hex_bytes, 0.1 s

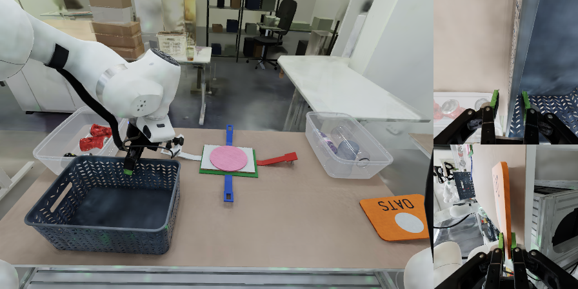R 654 513 326, -91 42 -1, 42 91 0, 12. L -233 456 465, -39 92 -7, 1 -7 -100, 34. Camera 555, 3 61 79, 100 -5 0

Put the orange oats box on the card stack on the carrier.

80974C79F7FA8047F7FFF8018048058008008002AD
